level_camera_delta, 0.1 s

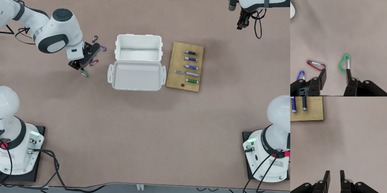R 457 964 804, 0 100 0, 20 0 98, 23. L -289 1070 646, 2 100 0, -56 1 -83, 43. Camera 1123, 1 91 41, 100 -1 0

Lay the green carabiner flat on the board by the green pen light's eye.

R500500500500500500501 L487520487500501501500
